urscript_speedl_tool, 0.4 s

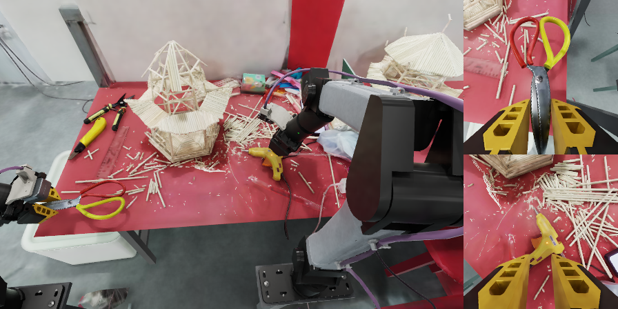R 143 490 424, -33 91 27, 57 -4 82, 26. L -408 531 247, 62 77 17, 20 5 -98, 25. Camera 589, 3 79 62, 100 -4 0

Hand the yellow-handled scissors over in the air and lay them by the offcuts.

speedl(in_tool([-0.041, 0.140, 0.018, -0.11, -0.19, 0.32]), a=5) # right
rq_move(198) # right
speedl(in_tool([-0.054, -0.001, 0.042, -0.01, -0.04, 0.00]), a=5) # left
rq_move(255) # left
